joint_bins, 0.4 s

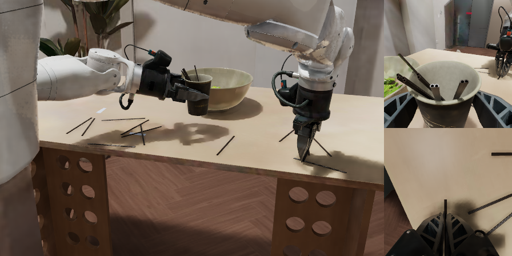R joints -39 -27 25 -59 -2 10 70, 419 -474 10, 3 6 -100, 96 -30 1, 3. L joints 67 -96 -61 -65 3 9 -34, 511 -198 104, 45 -86 -25, -89 -46 0, 63. Camera -513 -510 450, 88 29 -38, 31 -95 0

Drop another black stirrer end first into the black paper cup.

140 139 140 124 147 117 151 2 128 128 128 128 128 128 128 159
